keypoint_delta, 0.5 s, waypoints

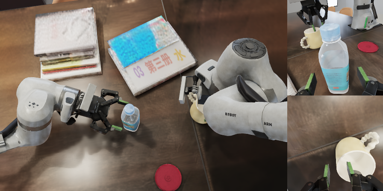R 218 753 260, -1 100 -8, 10 8 99, 41. L -61 767 253, 94 26 -21, -21 0 -98, 88. Camera 848, 0 92 40, 100 0 0

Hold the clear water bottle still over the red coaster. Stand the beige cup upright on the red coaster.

R500519498503504541496497463 L525509493510500541492500463
